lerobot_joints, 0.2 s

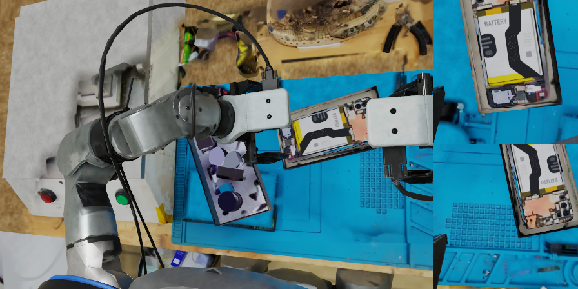R joints -48 -93 43 -6 46 4 78, 231 -181 164, -4 60 -80, 100 7 0, 82. L joints -86 38 -55 -14 -63 81 -26, 256 -22 119, 5 -45 -89, -99 -10 -1, 82. Camera 156 -196 708, 11 42 -90, 6 -91 -42
{"right_j1.pos": -47.8, "right_j2.pos": -93.4, "right_j3.pos": 43.2, "right_j4.pos": -5.6, "right_j5.pos": 46.3, "right_j6.pos": 4.4, "right_j7.pos": 77.8, "right_grip.pos": 99, "left_j1.pos": -85.7, "left_j2.pos": 37.8, "left_j3.pos": -54.9, "left_j4.pos": -14.5, "left_j5.pos": -62.9, "left_j6.pos": 81.1, "left_j7.pos": -25.6, "left_grip.pos": 99}

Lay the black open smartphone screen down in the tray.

{"right_j1.pos": -47.8, "right_j2.pos": -93.4, "right_j3.pos": 43.2, "right_j4.pos": -5.6, "right_j5.pos": 46.3, "right_j6.pos": 4.4, "right_j7.pos": 77.8, "right_grip.pos": 100, "left_j1.pos": -100.5, "left_j2.pos": 48.3, "left_j3.pos": -63.2, "left_j4.pos": -17.6, "left_j5.pos": -59.6, "left_j6.pos": 74.7, "left_j7.pos": -50.0, "left_grip.pos": 100}
